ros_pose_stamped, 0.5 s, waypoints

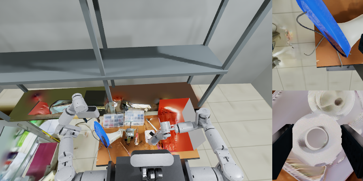R 357 -86 32, 28 26 -92, 68 -73 0, 48. L 414 400 294, -1 -3 -100, -3 -100 3, 94. Camera -64 56 1224, 65 -1 -76, -3 -100 -1
right_pose: {position: {x: 0.3570, y: -0.0864, z: 0.0321}, orientation: {x: -0.912, y: -0.361, z: -0.183, w: 0.070}}
right_gripper: {position: 0.0482}
left_pose: {position: {x: 0.4143, y: 0.4004, z: 0.2940}, orientation: {x: 1.000, y: -0.016, z: -0.003, w: 0.015}}
left_gripper: {position: 0.0940}

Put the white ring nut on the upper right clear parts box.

right_pose: {position: {x: 0.3578, y: -0.0875, z: 0.0740}, orientation: {x: -0.912, y: -0.358, z: -0.185, w: 0.072}}
right_gripper: {position: 0.0408}
left_pose: {position: {x: 0.4145, y: 0.4001, z: 0.2939}, orientation: {x: 1.000, y: -0.016, z: -0.003, w: 0.015}}
